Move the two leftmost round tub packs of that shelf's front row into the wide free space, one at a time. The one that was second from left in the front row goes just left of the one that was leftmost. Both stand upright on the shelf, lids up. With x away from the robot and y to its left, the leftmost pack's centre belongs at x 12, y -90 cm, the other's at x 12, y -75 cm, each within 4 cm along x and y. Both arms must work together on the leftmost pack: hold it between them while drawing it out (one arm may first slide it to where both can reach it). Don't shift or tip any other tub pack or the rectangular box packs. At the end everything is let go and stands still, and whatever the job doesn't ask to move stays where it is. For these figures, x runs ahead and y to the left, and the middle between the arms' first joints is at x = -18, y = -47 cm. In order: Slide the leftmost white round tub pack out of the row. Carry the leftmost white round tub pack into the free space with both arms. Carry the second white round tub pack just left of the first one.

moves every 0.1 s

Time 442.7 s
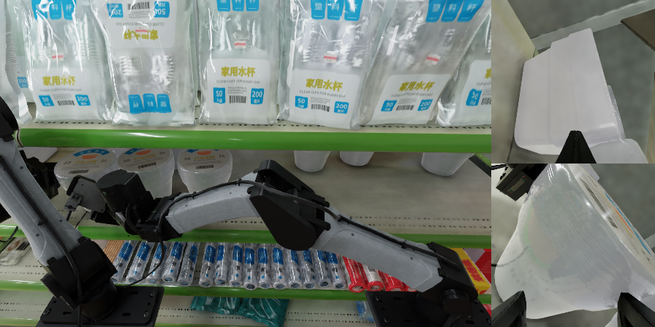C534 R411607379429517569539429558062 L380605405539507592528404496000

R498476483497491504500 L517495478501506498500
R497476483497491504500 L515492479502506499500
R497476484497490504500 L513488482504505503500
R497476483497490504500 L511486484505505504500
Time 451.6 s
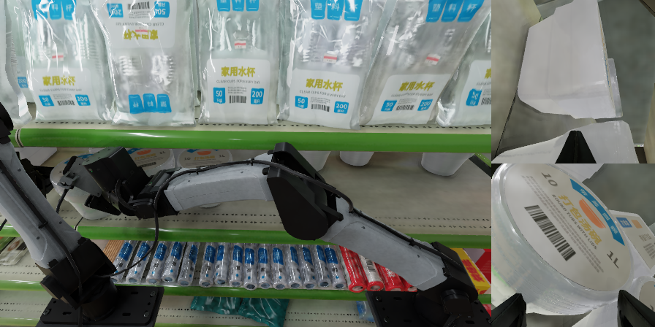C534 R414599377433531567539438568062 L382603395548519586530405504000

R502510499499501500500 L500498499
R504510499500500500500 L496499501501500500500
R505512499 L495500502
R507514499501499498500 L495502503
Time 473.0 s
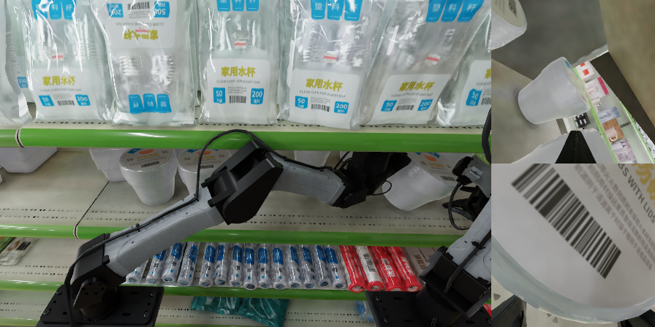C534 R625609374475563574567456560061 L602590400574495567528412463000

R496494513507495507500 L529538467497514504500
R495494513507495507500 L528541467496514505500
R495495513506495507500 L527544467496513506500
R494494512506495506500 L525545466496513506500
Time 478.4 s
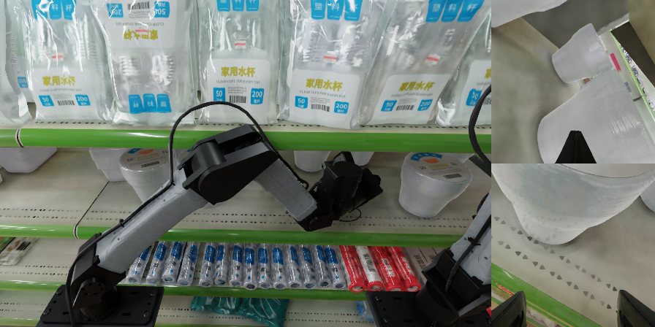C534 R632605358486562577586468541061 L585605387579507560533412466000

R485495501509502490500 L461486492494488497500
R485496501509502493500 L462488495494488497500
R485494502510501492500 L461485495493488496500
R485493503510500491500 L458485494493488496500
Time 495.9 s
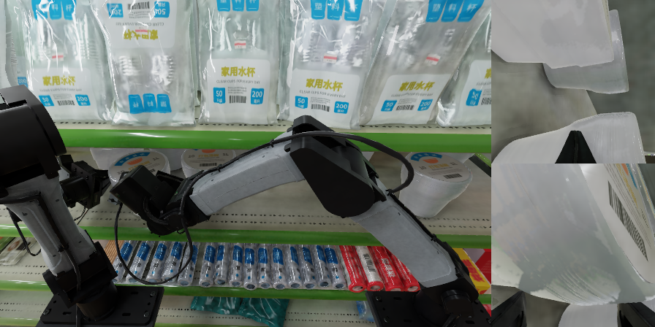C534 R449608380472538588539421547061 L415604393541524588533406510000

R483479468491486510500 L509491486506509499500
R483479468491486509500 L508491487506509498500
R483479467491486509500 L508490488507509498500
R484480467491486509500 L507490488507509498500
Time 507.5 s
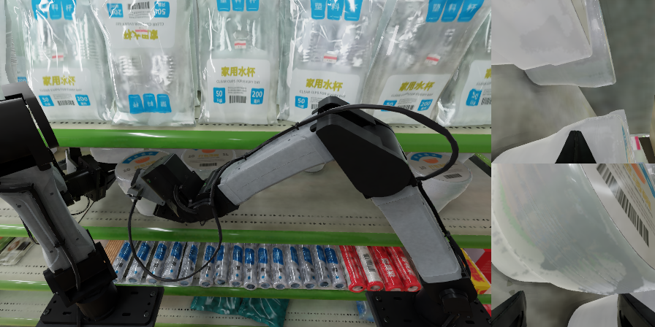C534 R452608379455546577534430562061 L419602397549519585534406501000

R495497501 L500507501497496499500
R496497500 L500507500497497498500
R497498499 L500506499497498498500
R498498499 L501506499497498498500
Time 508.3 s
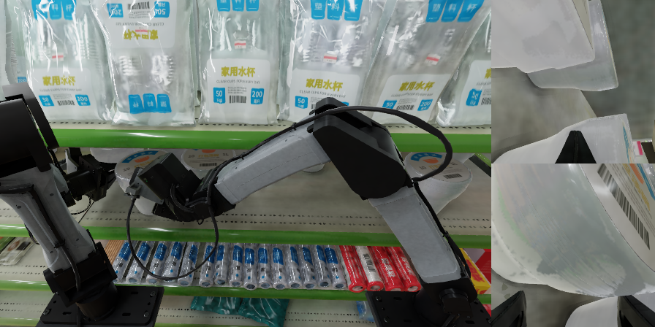C534 R452608380456546578535429561061 L419602398547520586535406502000

R498498498 L501506499
R498498498 L501506498
R498499498 L501506499
R498498498 L501506499
R498498498 L501506499
R498499498 L501506498
R498499498 L501506499
R498498498 L501506499
R498498498 L501506499498499498500
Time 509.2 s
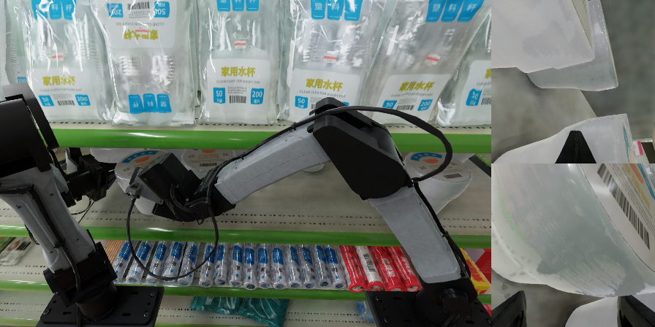C534 R452608380457546578535429561061 L419602398547519586535406502000

R498498499 L501506499498499498500
R498498499 L501506499497499498500
R498498498 L501506499497499498500
R498498498 L501505499497499498500
R498498498 L501505499497499498500
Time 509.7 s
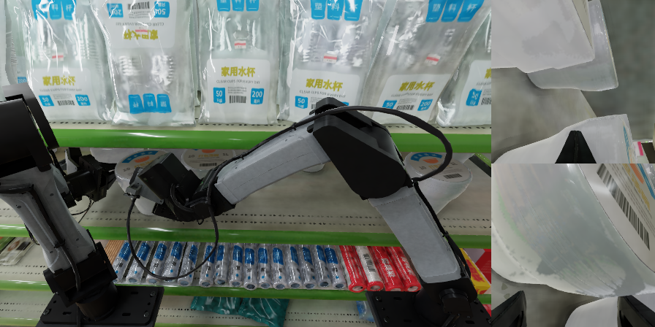C534 R452608380457546578535429561061 L419602398547519586535406502000

R498498499 L501505499498499498500
R498498499 L501505499
R498498499 L501505499
R498498499 L501505499
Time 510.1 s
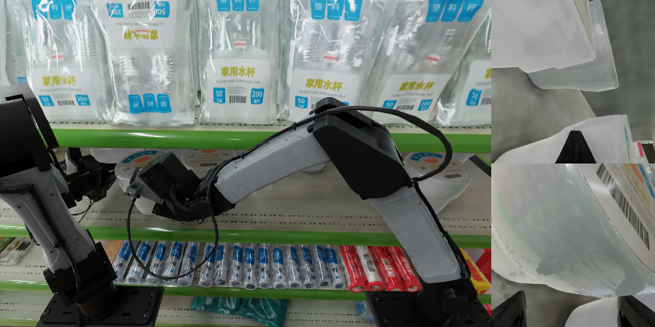C534 R452608380457546578535429561061 L419602398547519586535406502000

R498498499 L501505499
R495494495499498502500 L505504497498502498500
R492489491499496504500 L509503495499504498500
R494487489498496505500 L510502493499504498500
R496485486498496505500 L510501490499505498500
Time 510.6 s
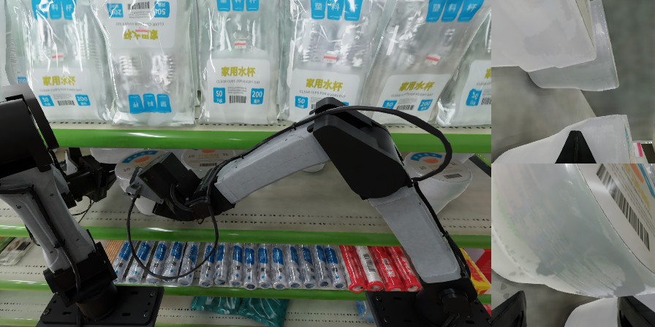C534 R452608380457546578535429561061 L419602398547520586534406503000

R498484482496497506500 L512501486499505498500
R501484477495496507500 L513500483500507498500
R501483473495496507500 L514500481501507498500
R501483472495495507500 L515499482502508498500
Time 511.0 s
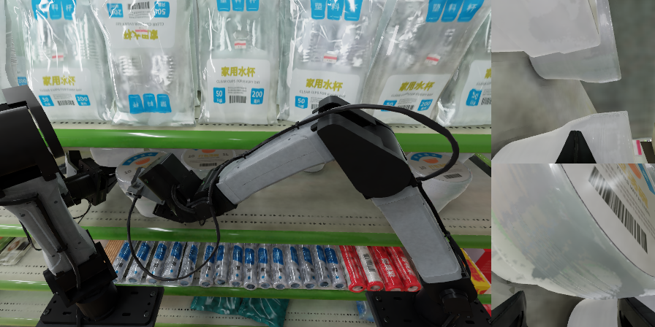C534 R453608379457547577537431562061 L420603395547522585533406506000

R501483473496495507500 L514498483503508498500
R500483477497495506500 L513497487503507498500
R500484478497495506500 L512496487503507498500
R500484478497496506500 L512497487503506498500
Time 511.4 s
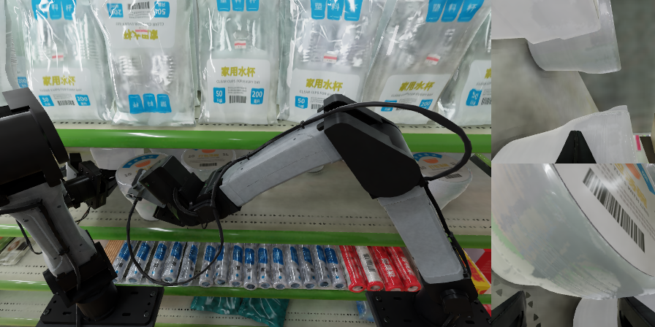C534 R454608375456548576538433564061 L421603392549522584533406506000

R501484477496496506500 L513496486503507498500
R501484478497495506500 L513496487503507497500
R500484481497495505500 L511495490504506498500
R498485484498495505500 L510495492504506498500
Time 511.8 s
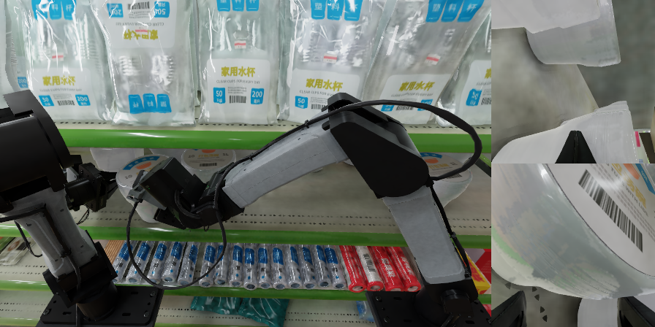C534 R455608373456548576539435565061 L422604390550523583533406505000

R498485485498495505500 L509495493503505497500
R498485485498495505500 L509495493503505497500
R498485485498495505500 L509495493503505497500
R497485485498495505500 L508495493502505497500
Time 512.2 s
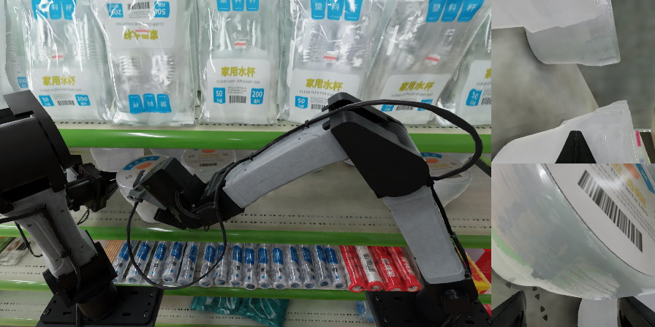C534 R455608373456548576539435565061 L422604389550522583534406505000

R497485485498495505500 L508495494502505497500
R497485485498495504500 L508494495503505497500
R497485485498495504500 L508495495503505497500
R497485485499495504500 L508495495503505497500
R498480482498495506500 L510491492504506497500
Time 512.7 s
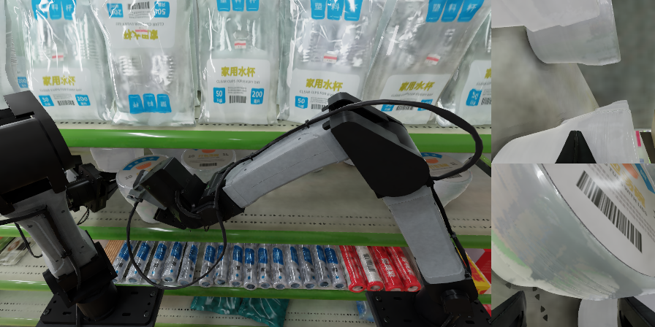C534 R455608373456548576540435565061 L422604389550523583534406505000

R500475479498495507500 L512487489506507497500
R503470474497495507500 L515480485508508497500
R505466472497495508500 L517475482509509497500
R508466471497495507500 L519470481510510497500
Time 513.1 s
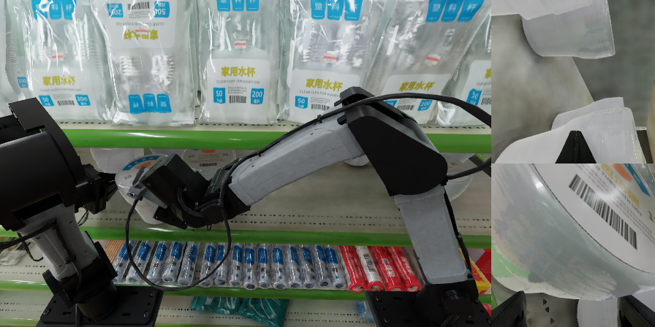C534 R457603369454548575541437566061 L424602386551522583532405506000

R511469470497495506500 L520468481512510498500
R514475470497495505500 L521466481513510498500
R516480470497495504500 L522467479512510498500
R518485471497496503500 L525472479510510497500
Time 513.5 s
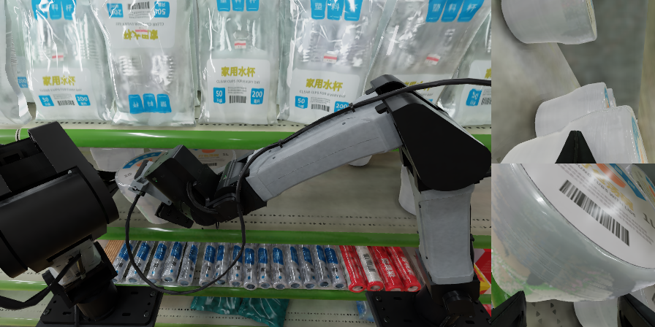C534 R461596363451547573541439567061 L429596380554519582530405502000

R519487472497496503500 L525471481512510499500
R520489472497497502500 L528471481511510499500
R523491472497498502500 L532476480507510497500
R526494472497499502500 L537478479505512498500
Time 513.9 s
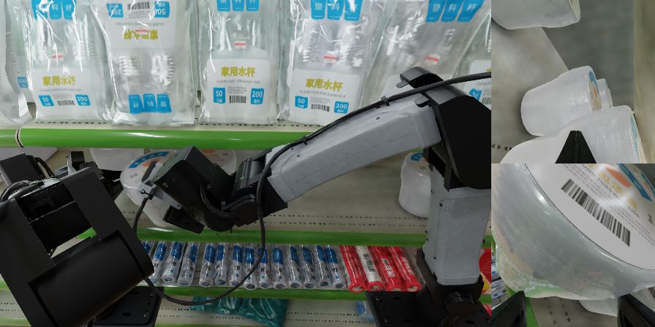C534 R467593357451548573541440568061 L436592375556517581532405498000

R529496473497500502500 L541480479502514498500
R530498475497500502500 L542481481501515500500
R529499477498500503500 L542480483502516502500
R526500480498500503500 L539479486501515501500
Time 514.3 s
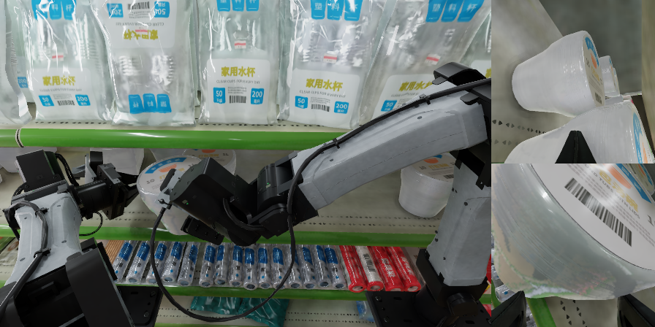C534 R477593351454549574543440567061 L446592371562524575538408499000

R523502482497500503500 L536480487500513499500
R520503485497499503500 L533482488499512498500
R519504487497499502500 L532482488499511497500
R518504489498498501500 L531483488499511496500
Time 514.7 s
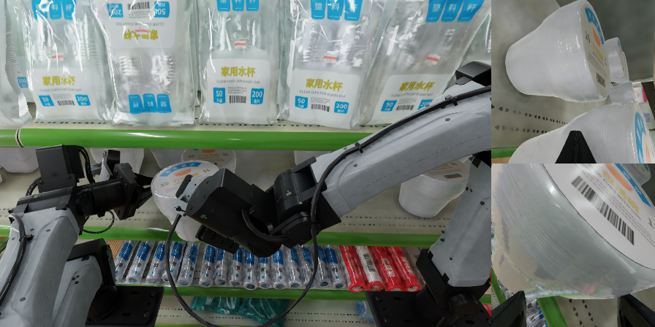C534 R483593348455549574545440567061 L453593369564531570543410501000

R517504490498498501500 L531482488500511495500
R517504491498497501500 L531483488500511494500
R517504491498497501500 L531484488500511494500
R516505492498496500500 L530486488498510493500
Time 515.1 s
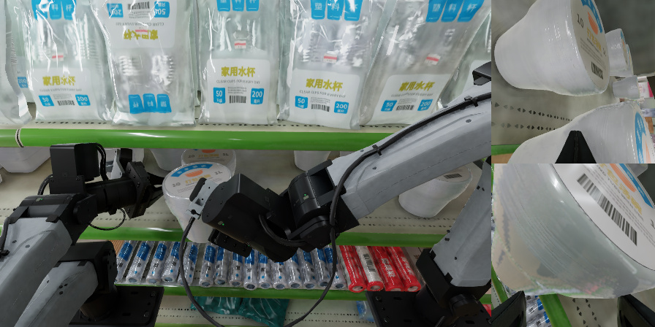C534 R489594347456550575546441566061 L460593369565535568546411501000

R516505493498496500500 L530487488498510493500
R516504494498495500500 L531487488498509493500
R517504494498495500500 L531487489499509493500
R517503494498494500500 L531486489499509492500
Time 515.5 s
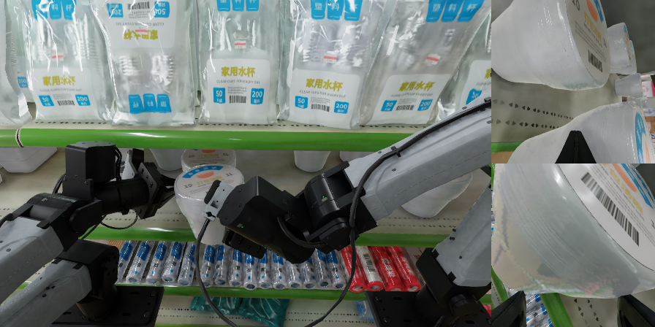C534 R495595347456550574545441567061 L465594369565537567547412503000

R516503495498493499500 L531485490499509492500
R517503496498493499500 L531484490499508492500
R517504497498492499500 L532484491499507492500
R517504497497491499500 L532484492499506492500
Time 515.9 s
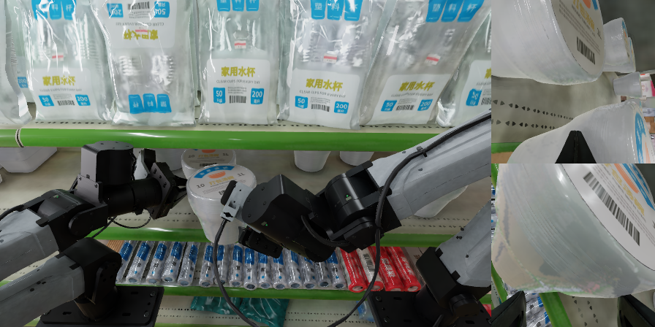C534 R501595347455551573543440568061 L472594369564537567547412503000

R515505498497491499500 L530483492499506492500
R510504497497492499500 L526483492500506492500
R508504497498492499500 L524481492501506492500
R507504496498492499500 L524480492501507491500
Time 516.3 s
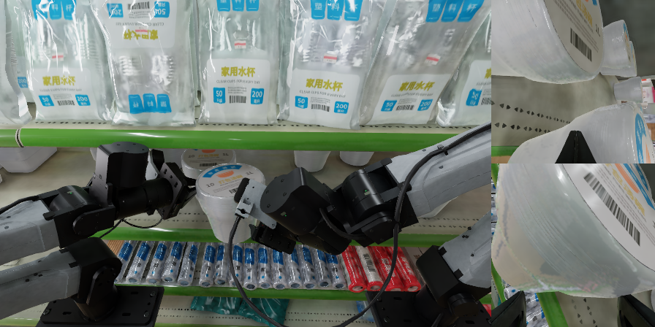C534 R505595348453552572541441569061 L475594369562537569546412506000

R507505496498492499500 L525480492501508491500
R506505495498492499500 L524480491501508491500
R506506495498492499500 L524479491502508491500
R506506495498492500500 L524478491502508491500
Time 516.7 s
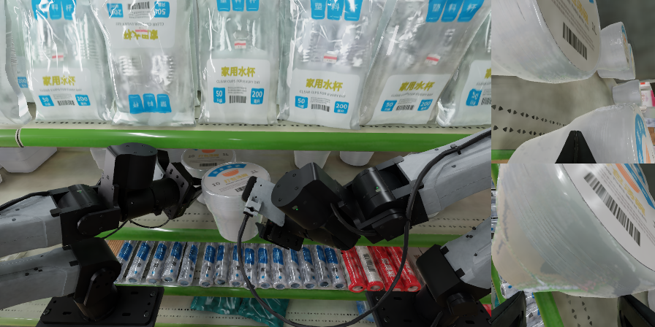C534 R508595349453552571539440570061 L478594370561536571546411506000

R503506494497492500500 L522479491502509491500
R500506493497493500500 L520479491501509492500
R499506493497494500500 L518479490501510492500
R499506493498494500500 L518478490501511492500
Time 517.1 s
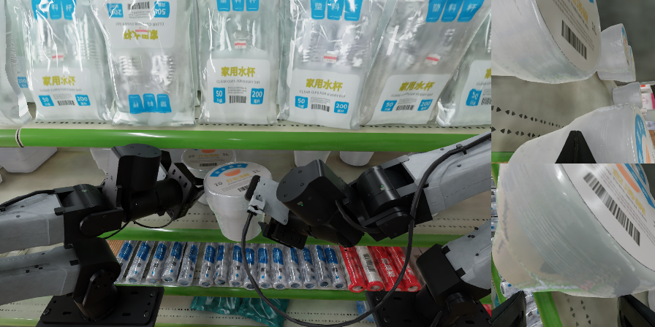C534 R510595349452553570538441571061 L479595370559536572546411507000

R499506493498494500500 L519477490502511491500
R499506493498494500500 L519477490502511491500
R499506493498494500500 L518478490502511492500
R499506493498494500500 L518478489501511492500
R499506493498495500500 L518478489501511492500
R504507494498493500500 L524477490502510491500
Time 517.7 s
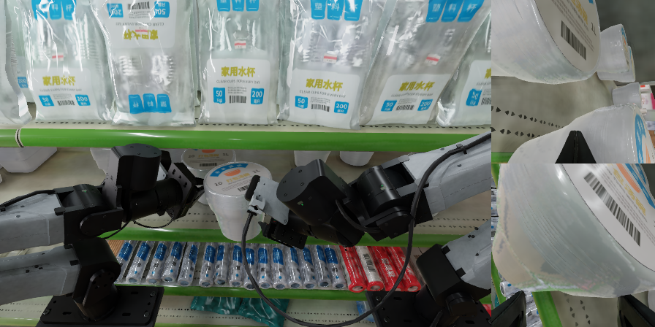C534 R510595349452553570538441571061 L479594370559536572545411507000

R509508495498492499500 L529477491502509491500
R515509497497490498500 L536477492502508491500
R518510497497488498500 L539477494502506491500
R520510497497487497500 L542475494502505490500
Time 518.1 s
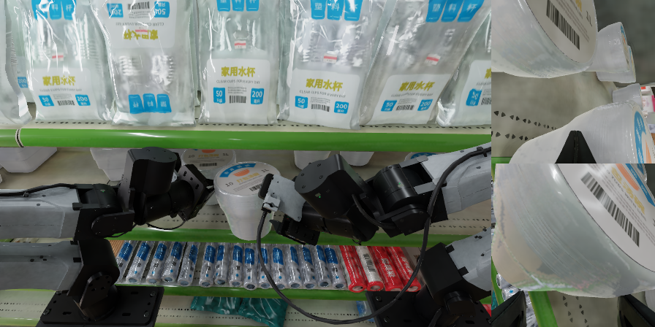C534 R517596352451554568535441572061 L485596370558535574546412506000

R519511496497486497500 L543472495503504490500
R518512495498485496500 L544468498504503489500
R518515494497483496500 L544462502504501487500
R520518493497483495500 L545457506505499486500
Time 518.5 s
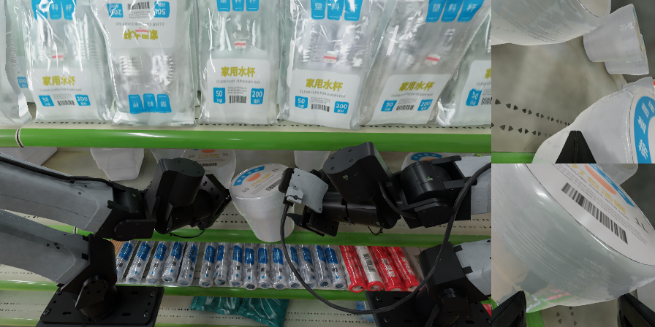C534 R525595355448554566532440574061 L493601369556538573550414506000

R520518493497484496500 L546452508507498485500
R521520493497484496500 L548452509507497485500
R520521492497484496500 L549452510508497484500
R510520488497485497500 L540453508506499484500
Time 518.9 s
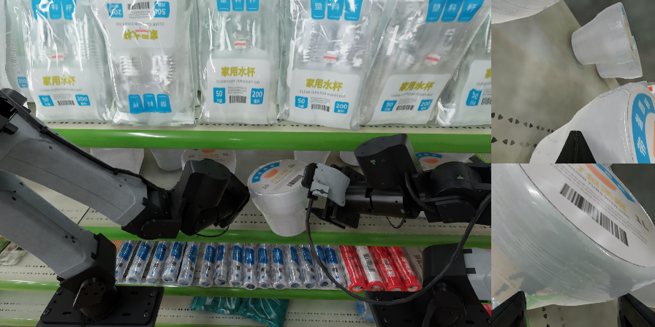C534 R535595359447554566529439574062 L503600371554534577549413504000

R506519486497485498500 L537455508506499485500
R505520485496485498500 L537456507506500485500
R507521485496486498500 L539457507506500486500
R500521483495486498500 L533457505505500486500
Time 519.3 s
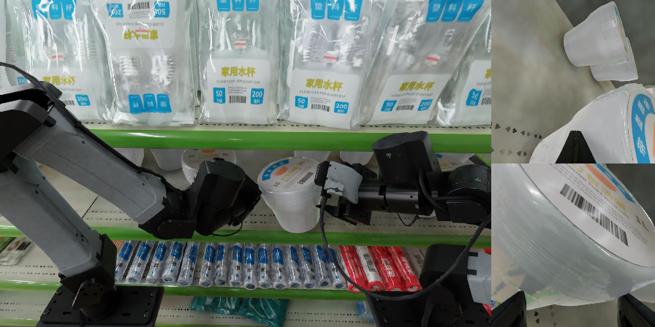C534 R541594361446553566527437573062 L508599372553532579548413503000

R498522483495487498500 L531457505505501486500
R497522483495487499500 L530457505505501486500
R498522483495487499500 L532456505505502486500
R498522483494487499500 L532456505505502486500
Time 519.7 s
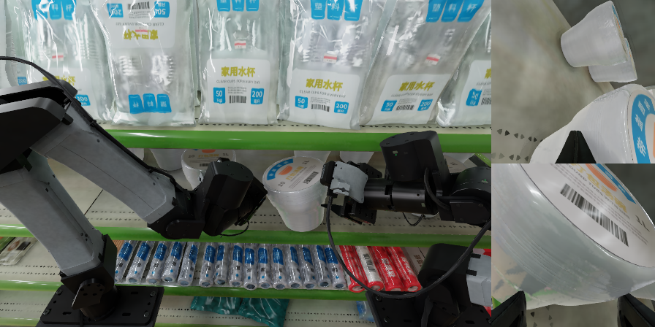C534 R543594361446553566527437573062 L511599373552531580548412502000

R495522482494487499500 L530456504505502486500
R495522482494488499500 L530457504505502486500
R495522482494488500500 L530456504506502486500
R494523482494488500500 L529457504505502486500
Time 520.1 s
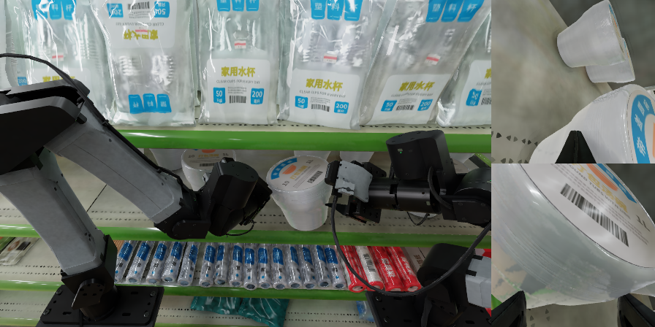C534 R545594362447553566527436572062 L513599373552529581548412501000

R491523482494487500500 L527457503505502486500
R490523481493487500500 L525458502504503486500
R489522481493488500500 L524457502504503486500
R489522481493488500500 L524457502504503486500
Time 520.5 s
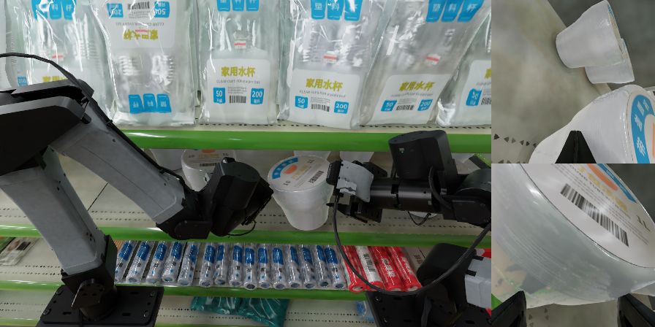C534 R546595362446553566526436572062 L513599373551529581548412501000

R489522481493488500500 L524457502504503486500
R489522481493488500500 L524457502504503486500
R489522481493488500500 L524457502504503486500
R489522481494488500500 L524457502504503486500
R493522481494488500500 L531455504505502486500
R497523482494488500500 L537453506506502485500
R502523483494488500500 L545453507507502484500
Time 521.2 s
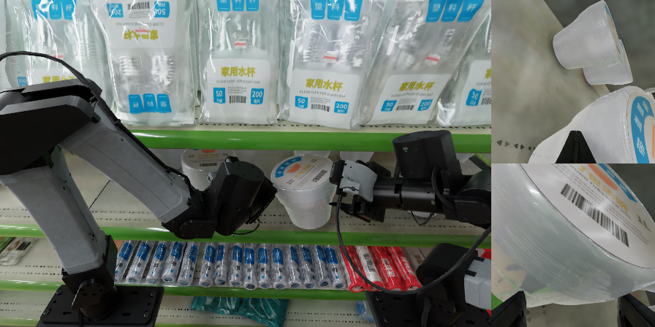C534 R549594363448552567528436571062 L516598374551527582547412500000

R504524483494487501500 L550453507508503484500
R503525482495486501500 L553455507508504485500
R500525481495485502500 L554456507508505485500
R497525480495485503500 L554457507508506485500
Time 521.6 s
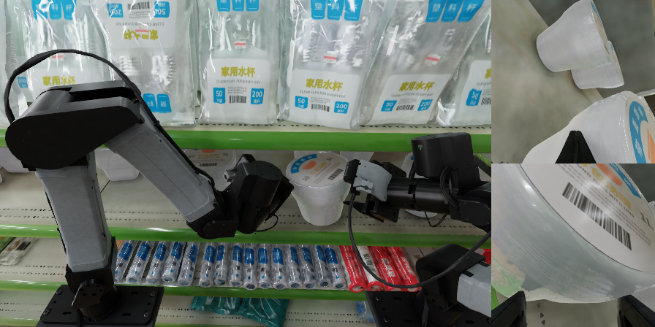C534 R557596364454552571532435569062 L525598378550521584545411496000

R495525480494485504500 L555457506508508485500
R495526483494486504500 L555459507508509485500
R495527485493487504500 L555461507508510485500
R496527488494488505500 L556464509507511486500
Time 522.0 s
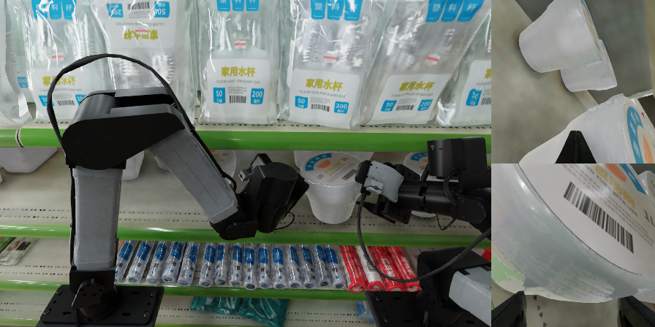C534 R566598366461553575537434566062 L533598382550516585542410492000

R496526490494489506500 L557466509507513487500
R497527493494490507500 L559469511506515488500
R498527495494492508500 L560472512506516489500
R499527497495492508500 L561474512505517490500
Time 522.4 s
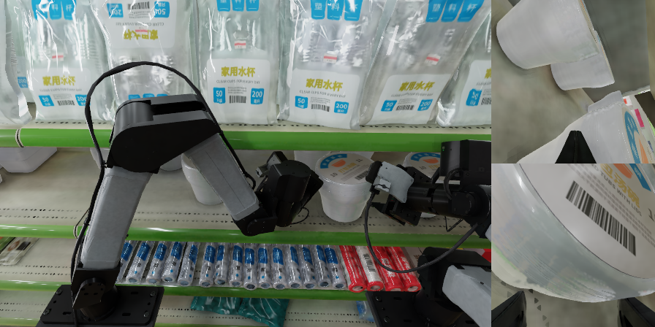C534 R575602369469556577544436563062 L544600388554513583540409488000

R497526497496492508500 L559476510505516490500
R488522494496489508500 L548473504505515490500
R485522493497489509500 L544475502504514491500
R484521493498489509500 L543475502504513491500
